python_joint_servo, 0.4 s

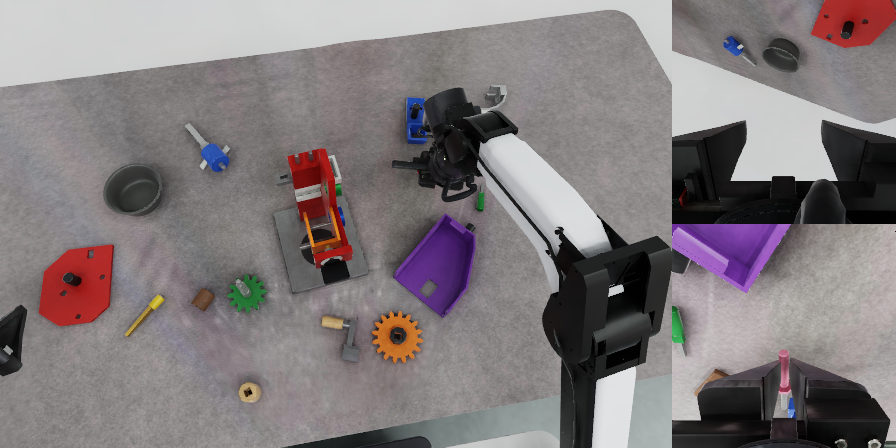R joints 8 133 111 -52 4 22, 510 -235 48, 29 -3 -96, 25 97 4, 7. L joints 28 62 61 -42 30 0, 309 364 250, 79 -15 -60, -9 94 -34, 62. Camera 162 1 748, 38 -6 -92, -16 -99 0
right.servo_j([0.141, 2.323, 1.943, -0.914, 0.073, 0.389])
right.gripper.move(0.007)
left.servo_j([0.488, 1.077, 1.070, -0.731, 0.523, 0.002])
left.gripper.move(0.062)

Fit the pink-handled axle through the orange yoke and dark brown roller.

right.servo_j([0.187, 2.153, 1.892, -0.829, -0.120, 0.369])
right.gripper.move(0.000)
left.gripper.move(0.063)
